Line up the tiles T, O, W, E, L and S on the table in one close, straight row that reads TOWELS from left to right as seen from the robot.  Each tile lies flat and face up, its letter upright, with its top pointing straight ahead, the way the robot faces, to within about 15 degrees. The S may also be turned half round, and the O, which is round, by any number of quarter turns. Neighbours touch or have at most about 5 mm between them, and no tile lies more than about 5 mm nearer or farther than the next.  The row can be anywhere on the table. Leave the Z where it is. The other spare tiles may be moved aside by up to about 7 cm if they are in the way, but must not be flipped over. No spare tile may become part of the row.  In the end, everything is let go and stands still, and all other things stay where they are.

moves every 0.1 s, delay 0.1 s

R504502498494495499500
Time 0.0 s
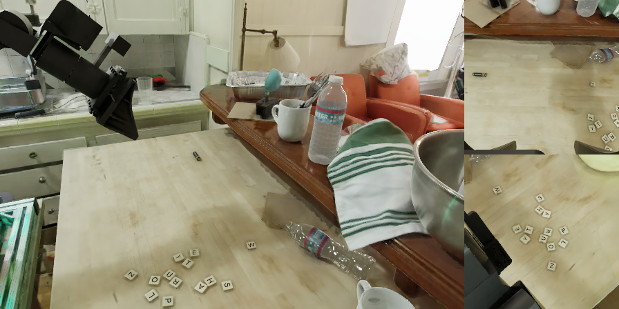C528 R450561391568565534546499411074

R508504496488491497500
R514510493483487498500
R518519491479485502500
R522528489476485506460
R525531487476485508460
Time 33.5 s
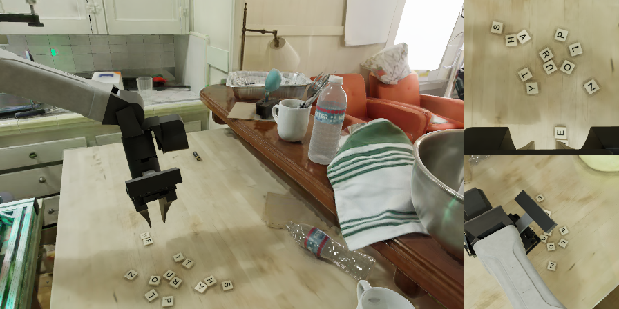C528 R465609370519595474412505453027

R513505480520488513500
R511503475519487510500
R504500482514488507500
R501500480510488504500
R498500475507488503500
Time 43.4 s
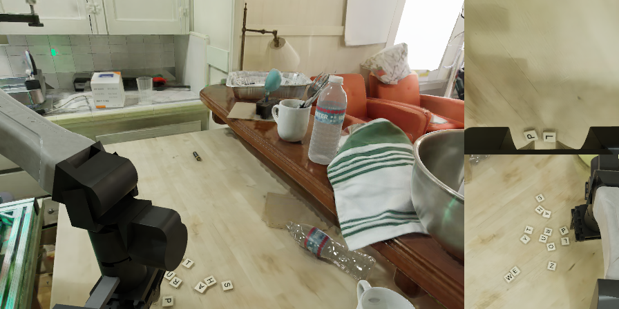C528 R469614330506600497401507516027

R497521500502498505500
R497519501502498505500
R496519501502498505500
R495519501503498506500
R496517502503498505500
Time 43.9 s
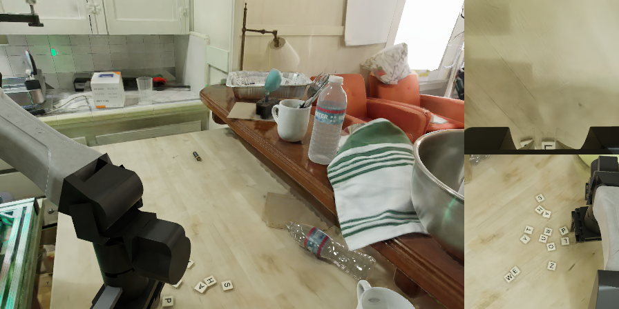C528 R468617330504600498401504516027

R496515501502498504500
R497512501502498503500
R497511501502498503500
R497511501502499503500
R497511501502499503500
R497510501501499503500
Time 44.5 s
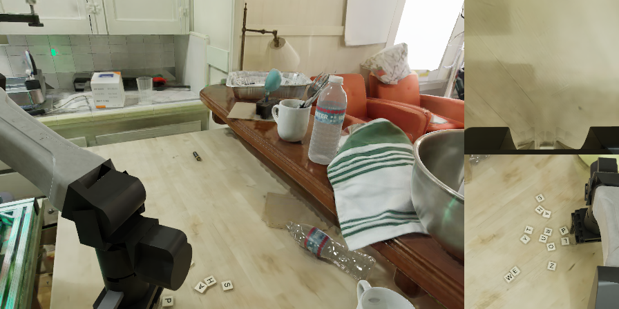C528 R468619330502600499401502515027

R498507501
R499503501
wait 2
R500501504501500501500
R500500508502500501500
R500500510
R500500512
R501500514503500502500
R501500516503500502500
R502500518
R503500521
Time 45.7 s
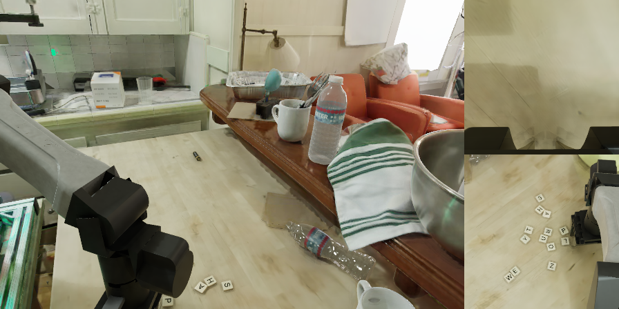C528 R467621330500600500401500515027

R503500520
R503500520503499501500
R503500520504499501500
R502500520504499501500
R503500520504499501500
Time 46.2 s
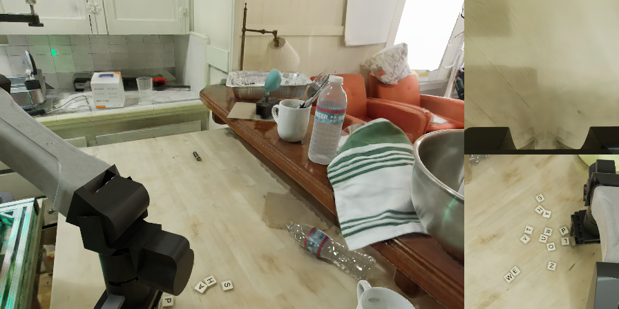C528 R467621330499600498401500516027

R503500520504498501500
R503500520504498501500
R503500520504498501500
R503500520504498501500
R503500520504498500500
R503500520504499500500
R502500521504498501500
R502500521505499501500
R500500500500500500500
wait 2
R500500502
R500499506502500500500
R500498510504500500500
R501498512506500500500
R501498514507500500500
R501498515505500500500
R501498516
R501498518502500501500
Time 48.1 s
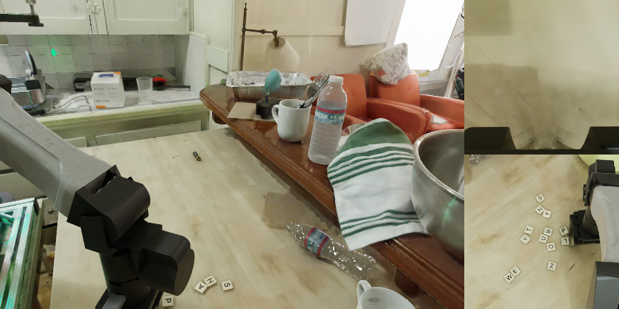C528 R468621331500600500401500516027

R501499519500500502500
R501499519
R501499518
R501499518503499501500
R501499519504499501500
R501499518504499501500
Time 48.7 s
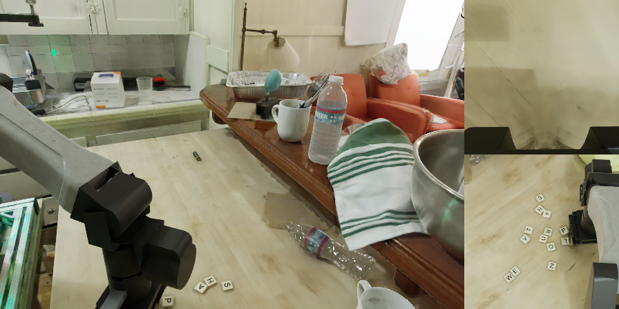C528 R468621331499600497402499517027

R502499518504499500500
R502499518504499500500
R501499518504499501500
R501499519504499501500
R502499518504499500500
R502499518504499500500
R501499519504499501500
R501499519504499501500
R501498518507499500500
R501497517509499499500
R501497517509498499500
R500497516508499500500
R499497511505499500500
R499497508503499500500
R499497506
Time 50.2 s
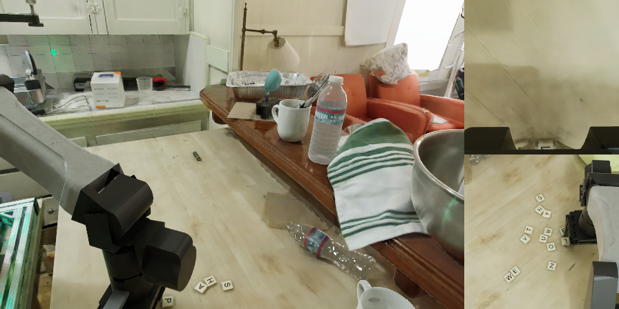C528 R468620334500600504401499517027

R498498505
R499498504
R500498503
R500498502
hold
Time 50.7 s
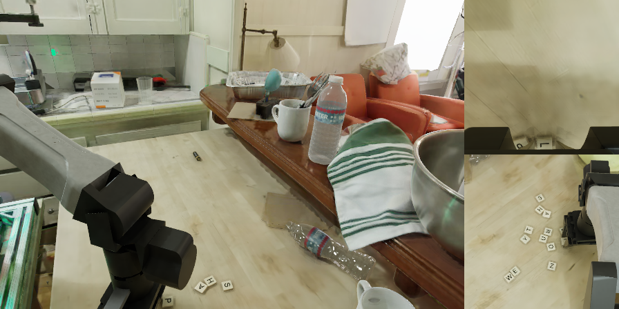C528 R468620336500600506401499516027

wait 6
R500500499
R500501499
hold
hold
hold
hold
R500500500500500501482
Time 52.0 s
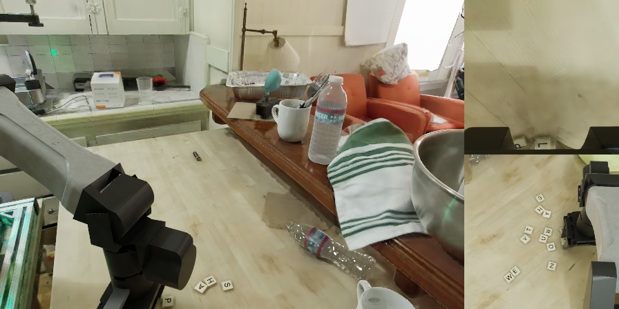C528 R467620336499600506401498516027

R500500500500500501482
R501500499500500500493
R502500499500500500495
R501500499500500500495
R501500499500500500495
R506478498497500493504
R511456496495500486500
R509447496494496483500
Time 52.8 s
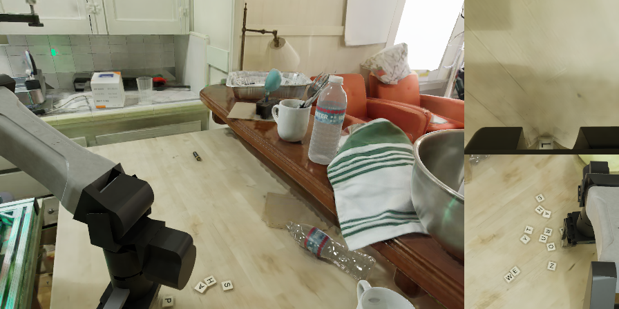C528 R468619336501600505401500516015

R506445497494493483500
R499464499495485489500
R494483501495479494500
R492492502495475497500
R490492503494473497500
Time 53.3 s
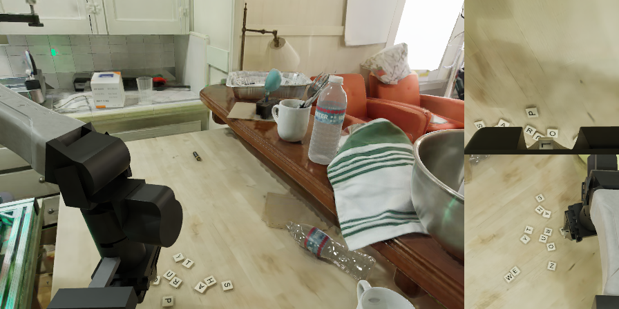C528 R468607335513599501401513499015

R490492505494472497500
R488491505494471497500
R487491505493471496500
R486491504493471497500
R487492504493471497500
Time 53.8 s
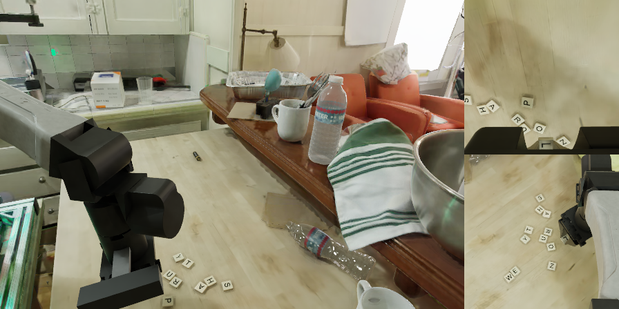C528 R464606338514599502408513464015

R488493504493471497500
R487494504493471497500
R487494504492472496500
R488493503492472496500
R488493503492472497500
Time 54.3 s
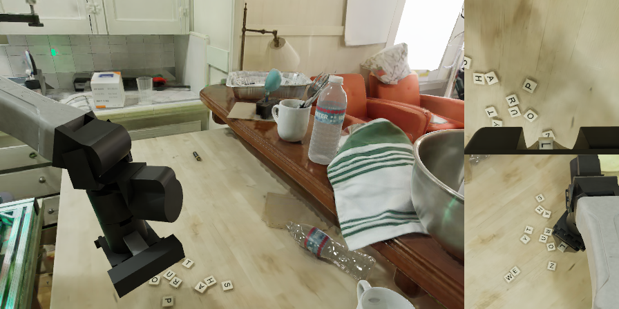C528 R459606341514599501426512434015

R490493503492472497500
R490494503492472497500
R490495503492472496500
R490494503492472496500
R490494502492472497500
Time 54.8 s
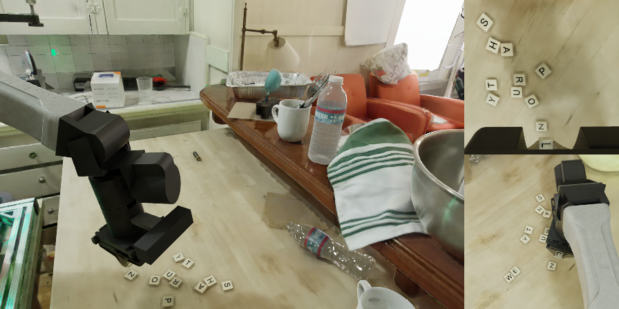C528 R456606344516599500454507411015

R491494502493472497500
R492495502493472497500
R492495502492472497500
R493494503492472497500
R494494502492473497500
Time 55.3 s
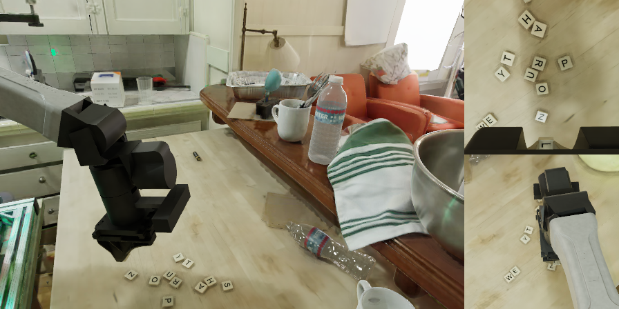C528 R452606347516599499488501401015

R495494502493473497500
R495495502493473497500
R496495502493472497500
R497495502493472497500
R498495502493472497500
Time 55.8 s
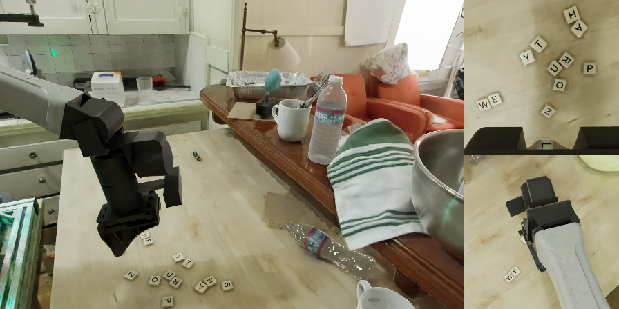C528 R450606350517599499523495403015

R498495502493473497500
R499495502493473497500
R500494503493473497500
R501495503493472497500
R502495503493472497500
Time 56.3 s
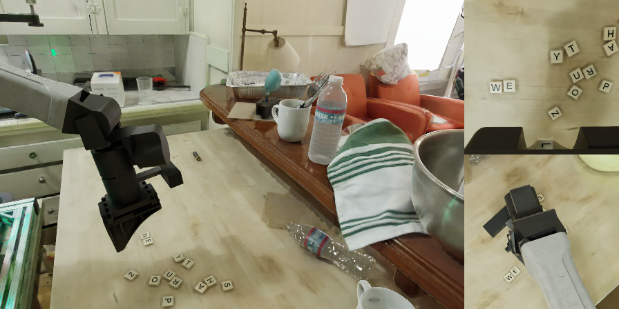C528 R450606352518598499554489417015

R502498503493472498500
R503500503494472499500
R504502504494472501500
R505503504494472501500
R505505505494472502500
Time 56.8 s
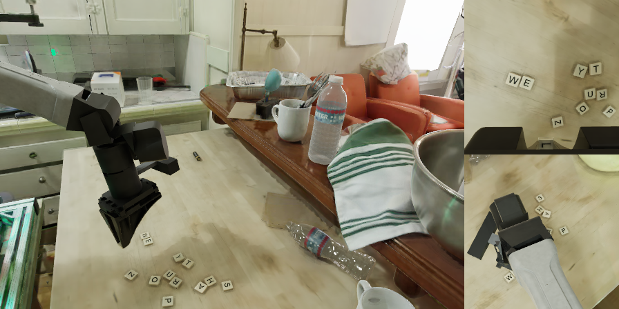C528 R451606355517599499580486441015

R505508505494472503500
R505511505494472504500
R505512505494472505500
R505512505494472504500
R506511505494472504500
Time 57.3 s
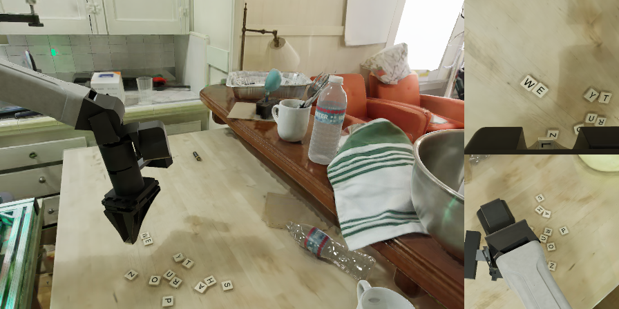C528 R453608359514599500595486473015

R506511505494472504500
R507512504494472504500
R508511504494471503500
R509509504495472502500
R507508503496479502500
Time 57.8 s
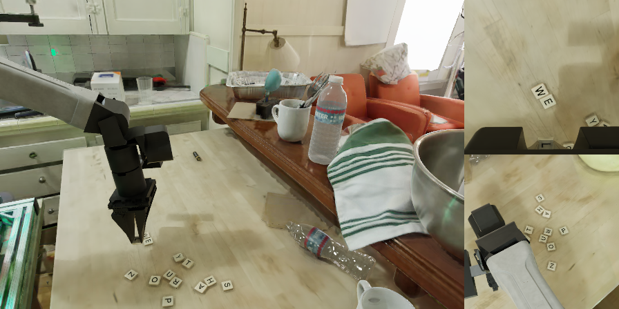C528 R456611361511599499599489508015

R506508503496481502500
R506508503496482502500
R507507503497481501500
R508507503497481501500
R508507503497481501500
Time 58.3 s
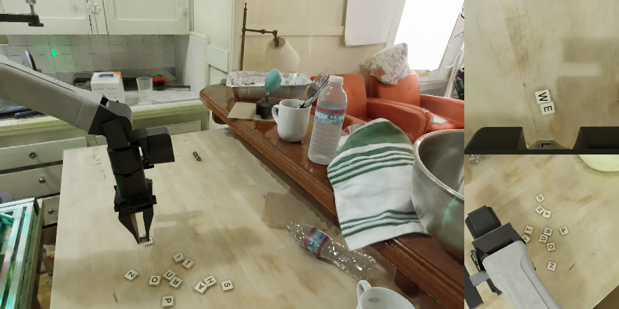C528 R458612363510600499595491530015

R506507502497485501500
R504506502498490500500
R502505501498495500500
R500505500498497500500
R500505499
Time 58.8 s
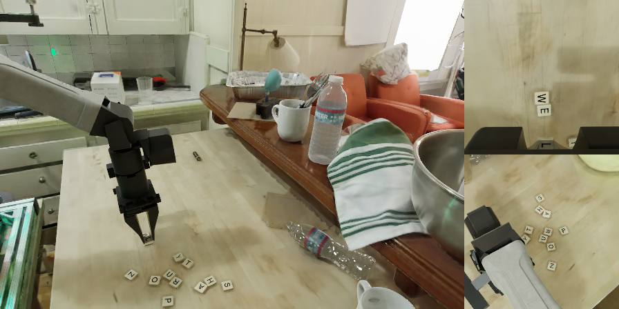C528 R460613364510599499591491541015

R499505499
R499504499
R499503499
R500502499
hold
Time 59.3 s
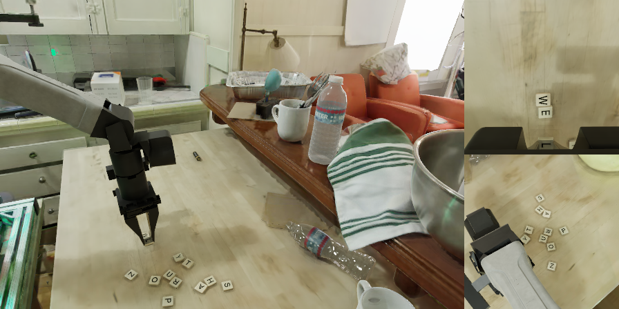C528 R460614363510599497590492543015

hold
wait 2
R500506501500501502500
R500511502500501503500
R500511502
R501508502500501502500
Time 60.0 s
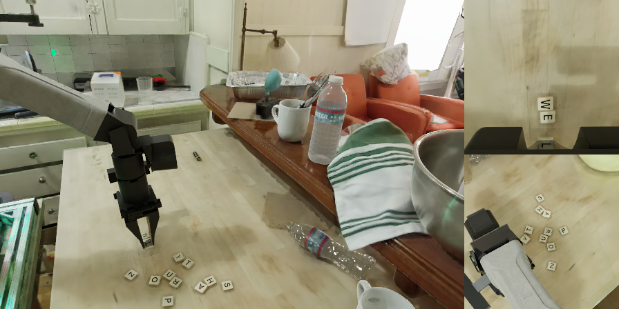C528 R460617363507600496590495543015

R500507502
R500508503500501502500
R499507502
R498506501500501502500
R499503501
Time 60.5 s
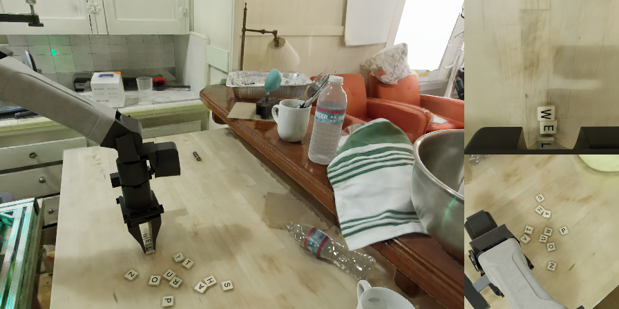C528 R460620364504600496590498543015

R499501501
R500500502
R500500503
R501500504
R501500505501501499500
R501500505
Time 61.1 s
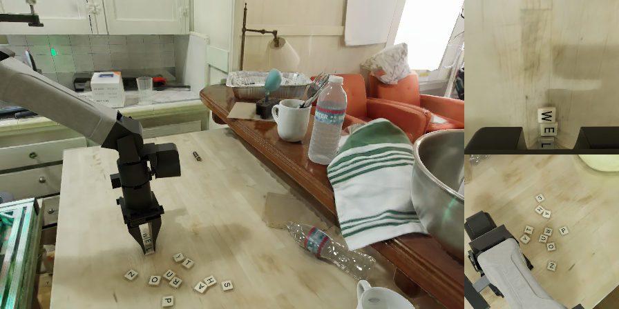C528 R460620364504600495590498544015

R501500504
R500500503
R500500503
R500500503
R500500502
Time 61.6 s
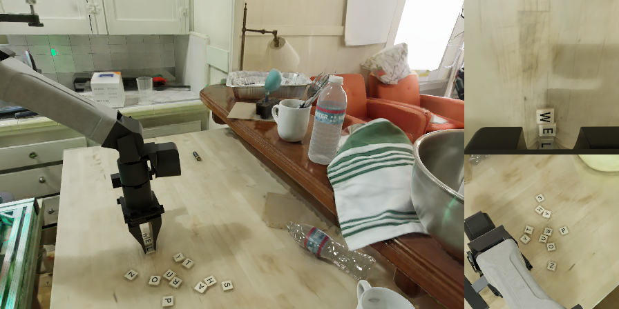C528 R460620364505600495590498543015

hold
hold
hold
R500500501501500500514
R500500501501500500514
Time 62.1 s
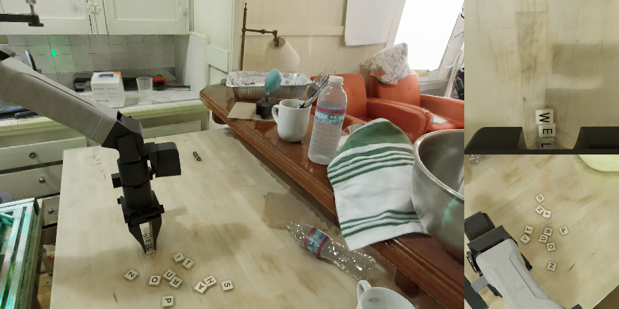C528 R460620364505600495590497542018

R500500501501500501510
R496500499
R498500499
hold
hold
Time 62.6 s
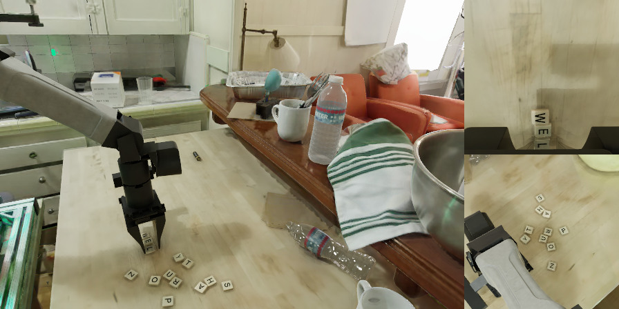C528 R460620365506600496590496543028

R504480502502500494500
R510460504504500486500
R514452503505501484500
R518449501504502482500
R530465499501503489500
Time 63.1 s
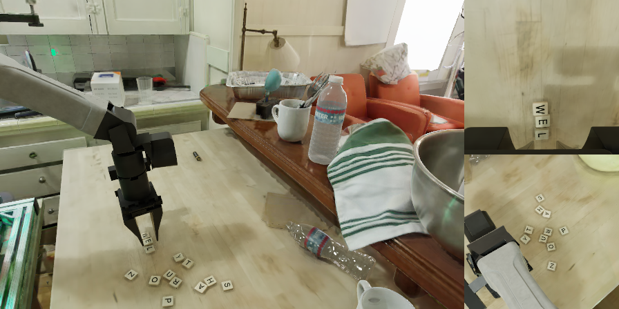C528 R461613366512599500590489542028

R542477498499503495500
R542485498498503496500
R541494493497503498500
R542496491496503499500
R552494489497503498500
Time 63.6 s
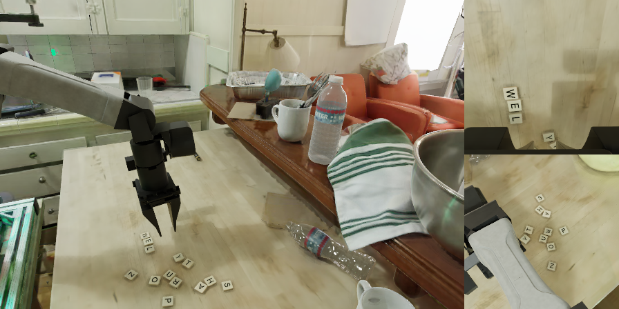C528 R473610367509600499591492540028

R543493490497502497500
R542493486497502496500
R544493484496501496500
R550495480496501496500
R548497473496501496500
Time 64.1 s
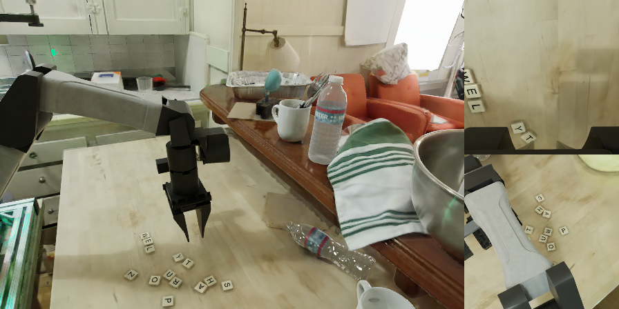C528 R488612364505600498593496535028

R544497469496501496500
R534495472496501495500
R527495472496501494500
R520494473496500495500
R517494473496500496500
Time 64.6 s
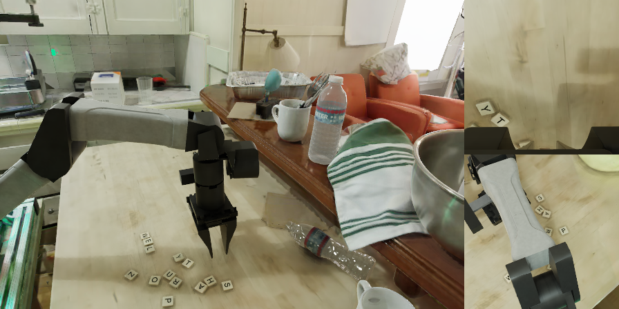C528 R498614355505600498595496532028

R514494478496500496500
R512495480496500496500
R510495482496500496500
R510495482496500496500
R510495481496500496500
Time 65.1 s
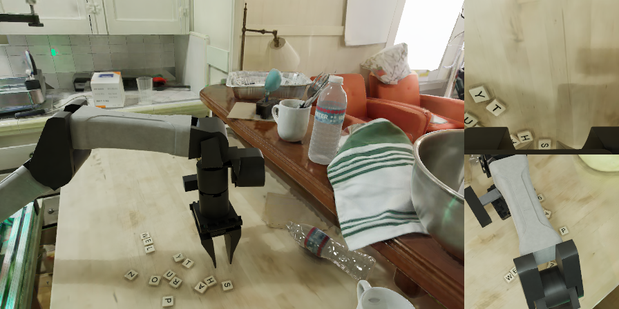C528 R500614350505600497595496530028

R510495481496500496500
R510496482496500496500
R511497483496501496500
R511497485496501496500
R511496487496500496500
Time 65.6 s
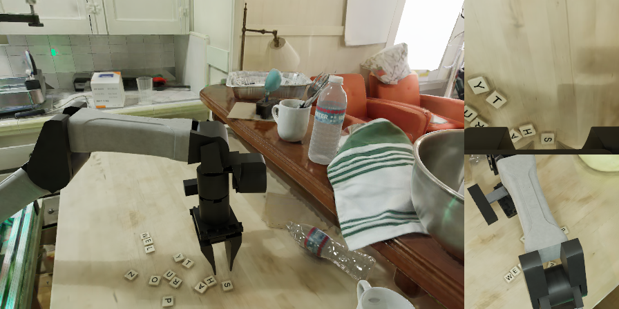C528 R500615346505600497596496528028

R510494489496500496500
R510492490496499495500
R509492490496499495500
R508492490496499496500
R505493490496500497500
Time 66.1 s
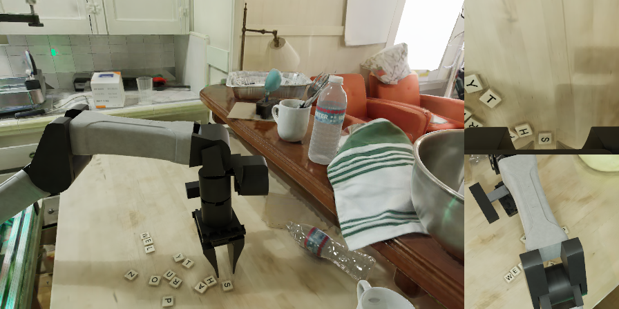C528 R501615345506600497596495528028

R504493493497500497500
R504494496498500498500
R502495499
R501495500
R500498501
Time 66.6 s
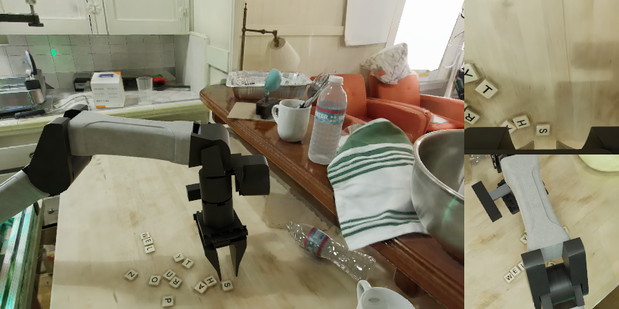C528 R503614343508599494596494528028

R500498501
R500498501
hold
hold
hold
hold
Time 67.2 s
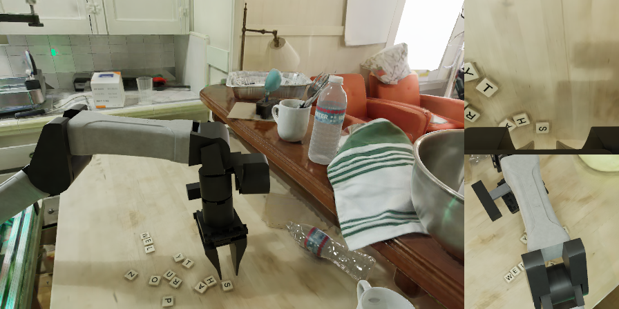C528 R503613343509599494596493528028

R500507500
R500511499500500501500
R500515498500500502500
R497518498500499504500
R497521498500499505500
R497524497500500505500
R497523497500500505500
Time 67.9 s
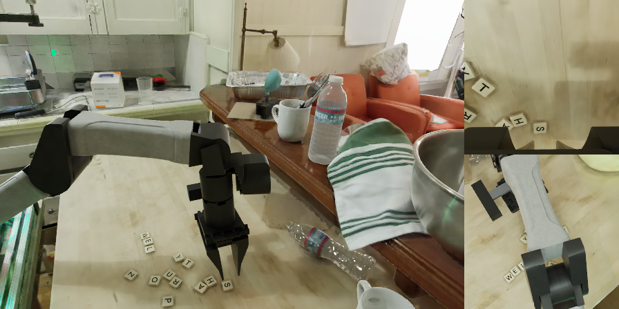C528 R503615343508599494596494529028

R497519497500500504500
R498517498500500503500
R498515498
R498515498500500503500
R497515498500500503500
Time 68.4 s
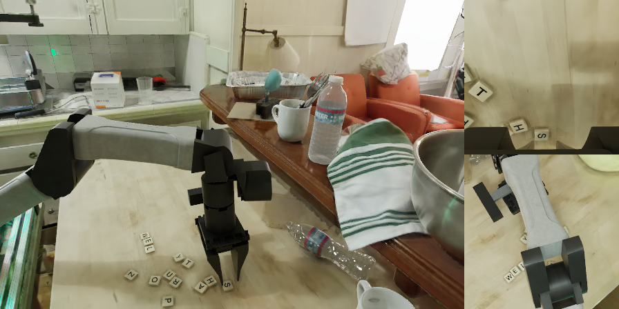C528 R503617343508600493596495529028

R497515498500500503500
R497515498500500503500
R497515498500500503500
R495514499500500504500
R495513499500500504500
R496508500
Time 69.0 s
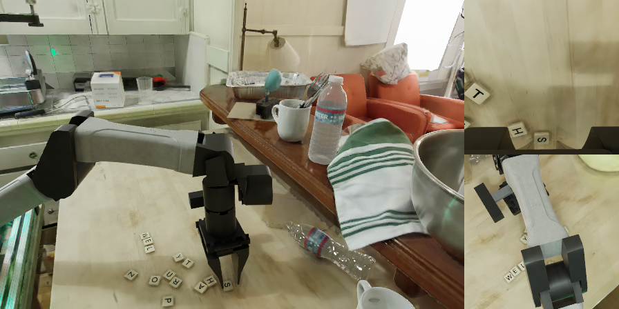C528 R503620343506600493596496529028

R497503500
R498501500
R498501500
R498501500
R498501500
R498501500
R498501500
R498501500
R498501500
R498501500
R498501500
R498501500500500501481
R498501500500500501481
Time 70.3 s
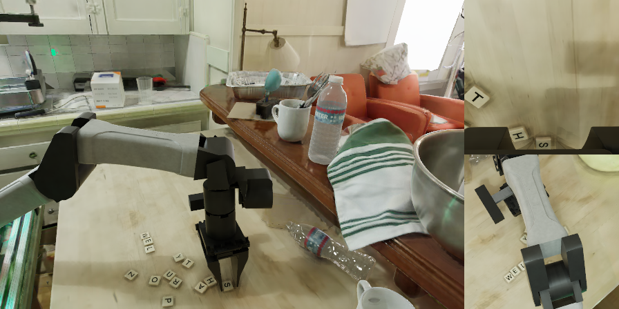C528 R502620342503600492596499529017

R503500501500500499493
R504500501500500498495
R504500501500500498495
R503500501500500498495
R507478501501500493504
R511456501501500488500
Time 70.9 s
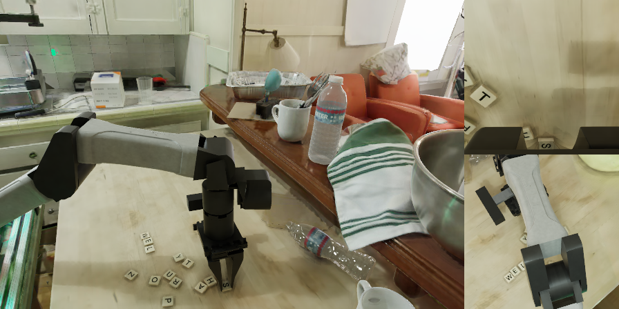C528 R502620342503600492596499529015

R511436502501500484500
R510415502501499479500
R510420502501499480500
R501436506501498485500
R491461509501498491500
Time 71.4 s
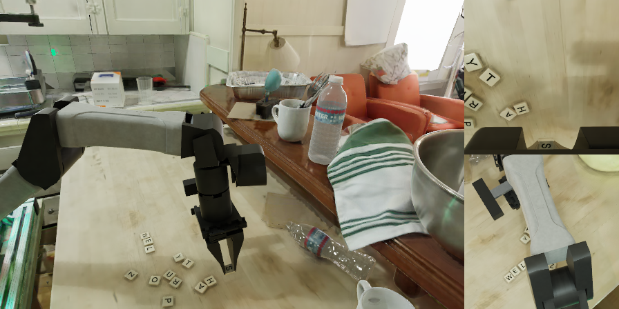C528 R503605342517598493595486529015

R475477514500497496500
R467478517501496496500
R476470516501496494500
R478463517501496491500
R475465517501497489500
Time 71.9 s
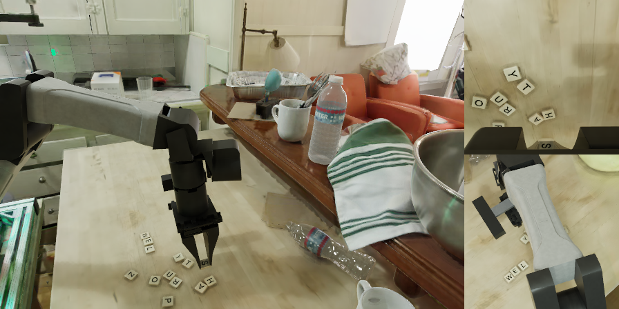C528 R491607345513599493594490532015

R466469517501497492500
R465474517501497492500
R466478516502498491500
R464482514502498492500
R478481511502499493500
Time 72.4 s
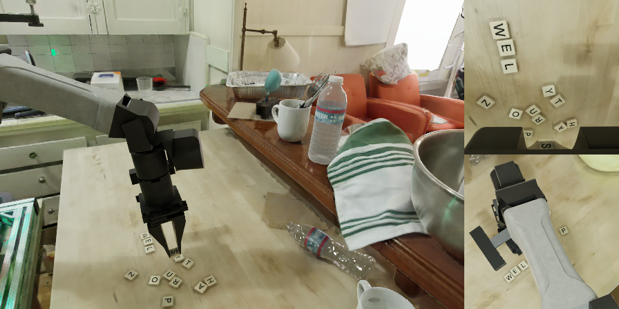C528 R473606349515599494592488536015

R481486512502499494500
R481491514502499494500
R478494514501499495500
R488494516501499496500
R497494515501499496500
